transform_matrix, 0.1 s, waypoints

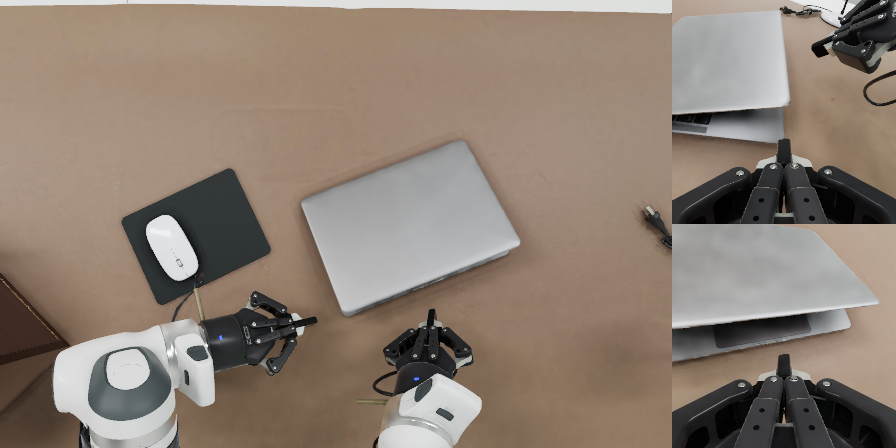R 392 -139 83, 65 -26 -72, 5 -93 37, 0. L 386 52 67, 17 -89 -43, -92 -30 25, 0. Camera 454 20 879, 11 -2 -99, -1 -100 1
right matrix: 0.761 0.048 0.647 0.392 0.276 -0.926 -0.256 -0.139 0.587 0.374 -0.718 0.083; gripper: 0.000
left matrix: 0.346 -0.923 0.171 0.386 -0.356 -0.298 -0.886 0.052 0.868 0.245 -0.432 0.067; gripper: 0.000

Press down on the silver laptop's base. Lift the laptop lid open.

right matrix: 0.745 0.040 0.666 0.396 0.270 -0.931 -0.246 -0.136 0.610 0.363 -0.704 0.068
left matrix: 0.293 -0.941 0.171 0.396 -0.322 -0.266 -0.909 0.044 0.900 0.211 -0.380 0.053
